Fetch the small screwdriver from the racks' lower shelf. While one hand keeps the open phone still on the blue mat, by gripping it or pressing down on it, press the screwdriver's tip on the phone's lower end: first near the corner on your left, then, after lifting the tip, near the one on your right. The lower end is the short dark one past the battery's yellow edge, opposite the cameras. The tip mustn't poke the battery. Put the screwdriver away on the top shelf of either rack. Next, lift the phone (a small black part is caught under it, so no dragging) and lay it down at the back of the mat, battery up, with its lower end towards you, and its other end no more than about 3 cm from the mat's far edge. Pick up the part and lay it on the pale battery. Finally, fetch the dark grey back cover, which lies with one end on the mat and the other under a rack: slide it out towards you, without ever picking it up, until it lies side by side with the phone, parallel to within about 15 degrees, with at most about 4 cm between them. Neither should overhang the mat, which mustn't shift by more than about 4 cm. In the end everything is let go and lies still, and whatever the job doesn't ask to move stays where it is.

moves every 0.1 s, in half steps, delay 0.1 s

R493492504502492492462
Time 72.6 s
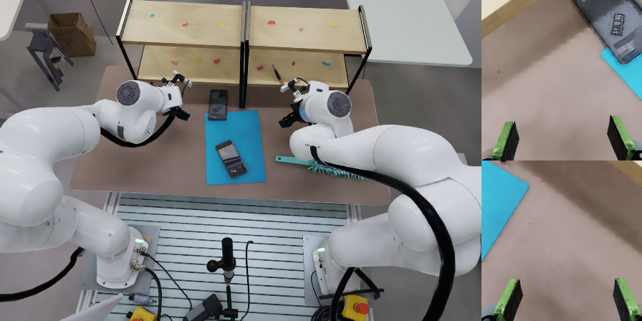C565 R553736412480583552580484557087e597625288 L444738418519586547584511446087e394626298

R487482506502482484462
R477466513502468470466
R473454518504456459477
R471450522505454456488
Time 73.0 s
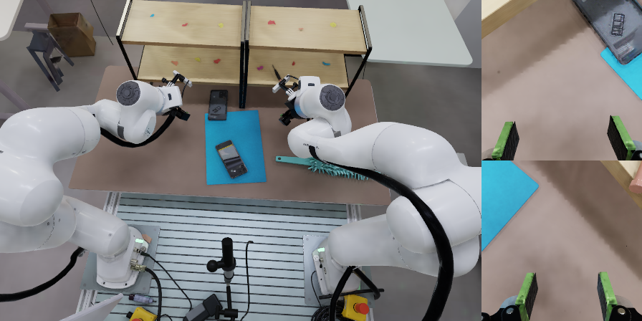C565 R548730415485585550559467574051e596625287 L444738418519586547584511446087e394626298

R473456520505454456500
R477460523505456456500
R477462523506456455500
R482466524506454455500
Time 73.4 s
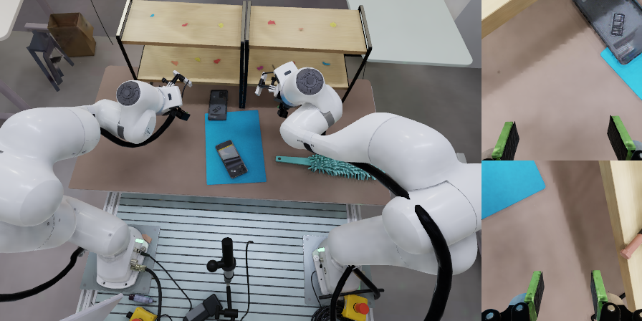C565 R542721419496586550516451586049e594625289 L444738418519586547584511446087e394626298

R487470523506456455500
R489474524509456456500
R491476523511456455500
R496480522511456455500
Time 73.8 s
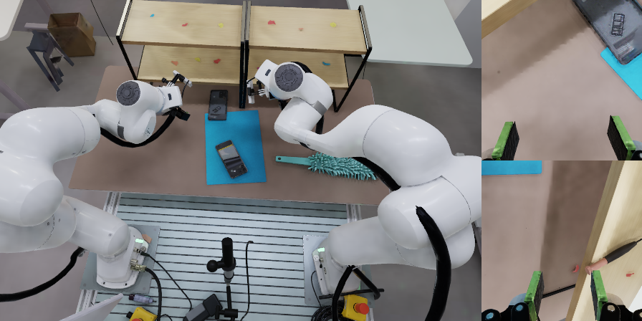C565 R539715423506582556469448580049e592625291 L444738418519586547584511446087e394626298

R499480524511456455500
R499482524513458455500
R500486522514458457500
R500488522516458456500
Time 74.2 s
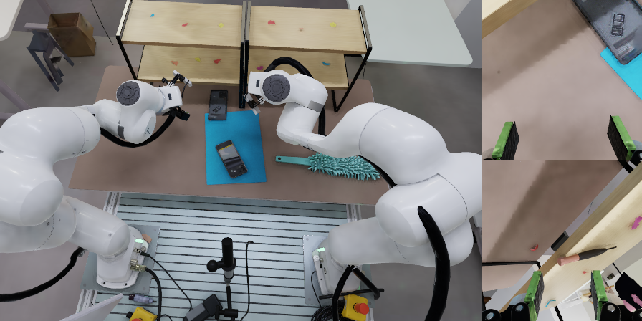C565 R539711428513573567429460558049e591625292 L444738418519586547584511446087e394626298

R504488521518458455500
R504488521519458453500
R504490521519458456500
R508492533518462459500
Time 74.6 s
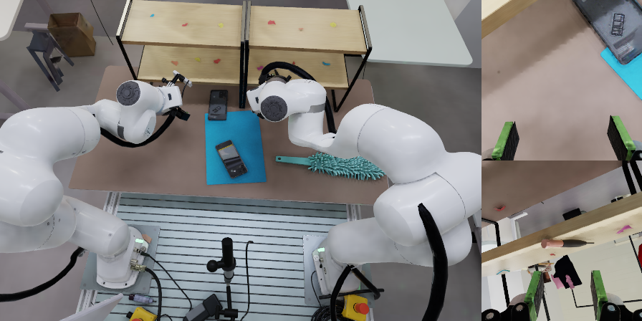C565 R540708432513559580405484527049e591626294 L444738418519586547584511446087e394626298

R508494545518464462500
R503498544512480478500
R500500533504492495500
R497498514
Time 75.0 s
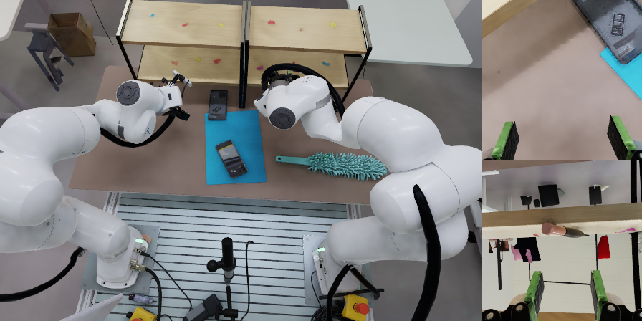C565 R541708440509550586401500511049e591626297 L444738418519586547584511446087e394626298

R499498503
hold
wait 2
R500504500
R499510503
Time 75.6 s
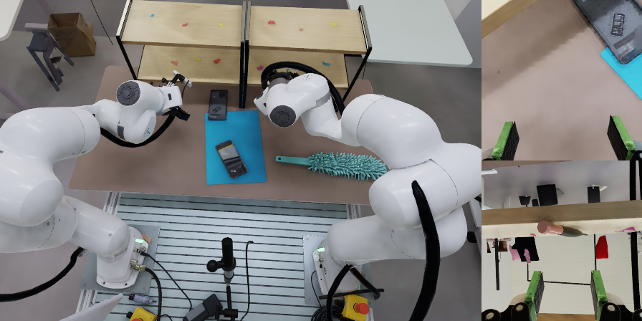C565 R541708440509550586401500510049e590626299 L444738418519586547584511446087e394626298

R501522509
R503530512
R503530515
R501528512
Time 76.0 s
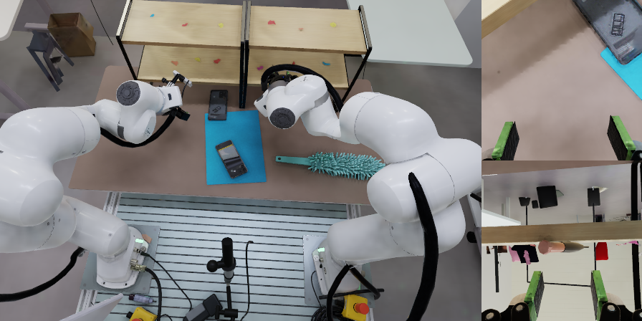C565 R541714442509551586400500510049e590627303 L444738418519586547584511446087e394626298

R501524509
R500524507
R499512506
R499502503
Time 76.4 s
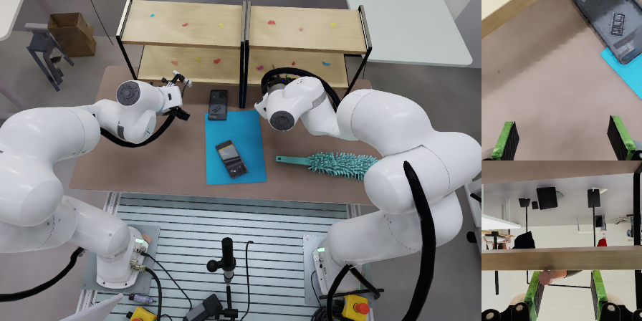C565 R542719443509551586400500510049e590627306 L444738418519586547584511446087e394626298

R498496501
hold
hold
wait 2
R500498500502500499460 L500500500500500500460
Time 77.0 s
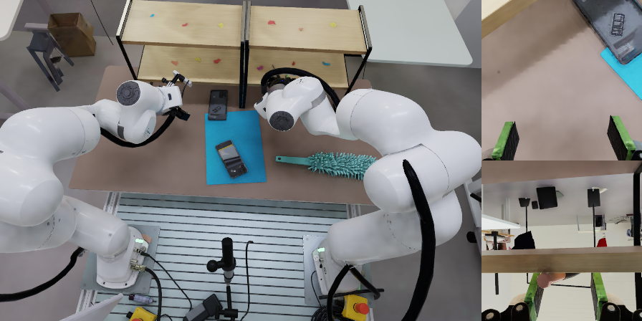C565 R541718443509550586400500510049e590627306 L444738418519586547584511446087e394626298

R500498500502500499460 L500500500500500500460
R500500500500500500460 L500500500500500500460
R502502499500500500465 L500500500500500500460
R502502499500500500476 L500500500500500500460
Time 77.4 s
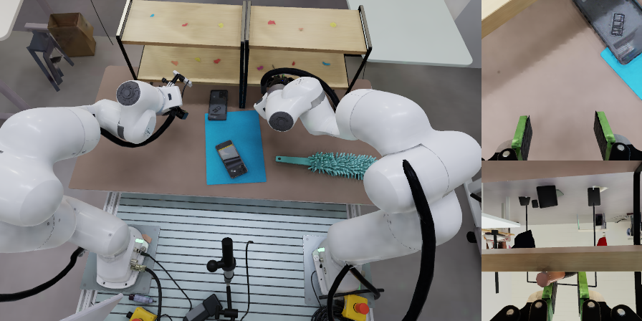C565 R541718443509550586401500510013e590627306 L444738418519586547584511446055e394626298

R502502499500500500487 L500500500500500500460
R501492497500500500490 L511502491502510503460
R501482494500500500490 L520504480503520508465
R497464463500500500490 L540506459504536514474
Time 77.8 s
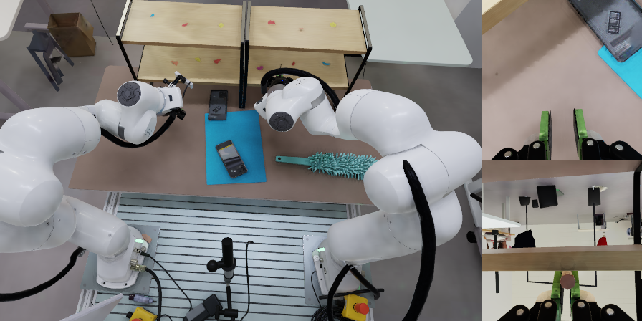C565 R541717443509549586401500510010e590627303 L447739416520586547579514440016e394626297

R493456432 L551506447508550519484
R488464410495518511490 L557508438508554519494
R485478409488538522490 L554508440506554520500
R481494436483548525490 L555508442506554520500
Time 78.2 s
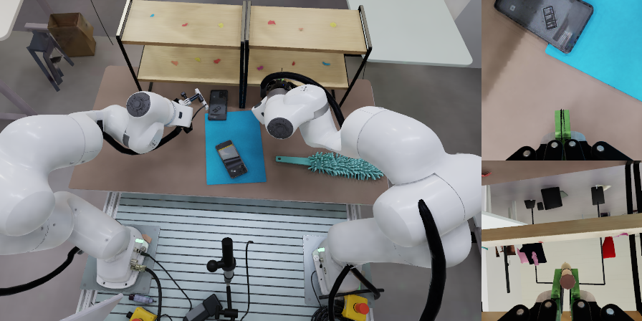C565 R539710427515554583403491523010e591626291 L458741404525587542546528416000e392626295

R482498454484548530490 L558508442507556522500
R483508471480546535490 L557508441509556521500
R476516471478544536490 L555508442508554519500
R472526468474540537490 L555508442506554520500
